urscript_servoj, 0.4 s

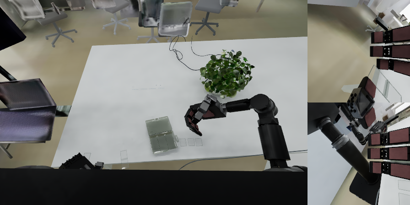R joints 124 -81 -90 -66 51 86 15, 439 -172 258, -6 99 13, -25 11 -96, 30, tips -23 93 159, -36 120 149, -40 142 127, -37 163 103. L joints 81 99 142 40 84 -104 82, 268 439 21, 75 15 -64, 11 -99 -10, 34, tips -23 -99 156, -23 -145 160, -39 -150 124, -39 -169 98. Torso joints 13. Base. Camera 110 -2 933, 57 3 -82, 1 -100 -2
servoj([2.1635, -1.4108, -1.5663, -1.1605, 0.8868, 1.4938, 0.2616]) # right
rq_move(189) # right
set_thumb([-0.023, 0.093, 0.159]) # right
set_index([-0.036, 0.120, 0.149]) # right
set_middle([-0.040, 0.142, 0.127]) # right
set_ring([-0.037, 0.163, 0.103]) # right
servoj([1.4077, 1.7242, 2.4787, 0.7012, 1.4740, -1.8216, 1.4358]) # left
rq_move(184) # left
set_thumb([-0.023, -0.099, 0.156]) # left
set_index([-0.023, -0.145, 0.160]) # left
set_middle([-0.039, -0.150, 0.124]) # left
set_ring([-0.039, -0.169, 0.098]) # left
set_torso([0.013])
set_base([0.000, 0.000, 0.0000])

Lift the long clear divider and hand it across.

servoj([2.1643, -1.4154, -1.5686, -1.1605, 0.8834, 1.4917, 0.2649]) # right
rq_move(190) # right
set_thumb([-0.024, 0.093, 0.159]) # right
set_ring([-0.037, 0.162, 0.102]) # right
servoj([1.4563, 1.6794, 2.4598, 0.8813, 1.5282, -1.8191, 1.5548]) # left
rq_move(186) # left
set_index([-0.023, -0.146, 0.160]) # left
set_middle([-0.038, -0.150, 0.124]) # left
set_base([0.000, 0.000, -0.0002])
